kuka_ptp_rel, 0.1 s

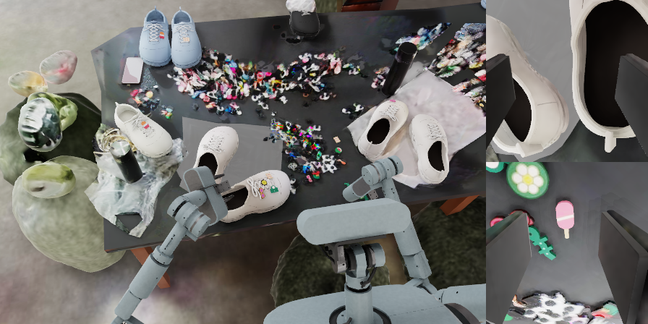R joints -32 107 -107 103 -15 -104 -14, 531 -264 37, 25 5 -97, -46 89 -7, 41. L joints -152 -81 131 -118 -13 84 31, 556 162 142, 50 -39 -77, -87 -28 -41, 62. Camera 4 190 1244, 50 -8 -86, -16 -99 0

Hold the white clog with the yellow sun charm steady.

R: GRIP(41.2)
L: PTP_REL {A1 0.34, A2 0.04, A3 -0.02, A4 0.54, A5 0.20, A6 -0.79, A7 0.20}
L: GRIP(37.3)
